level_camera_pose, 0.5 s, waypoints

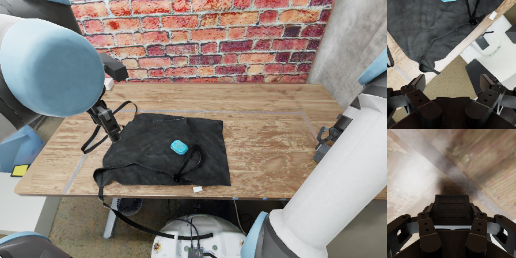R 534 614 431, -37 86 -35, 69 0 -73, 49. L -222 329 307, -1 100 0, 72 1 -70, 85. Camera 654, -1 73 68, 100 1 0
R633653358463586465569500427049 L444582327499600500572501430085

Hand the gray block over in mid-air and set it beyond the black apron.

R612632358461587469563500422009
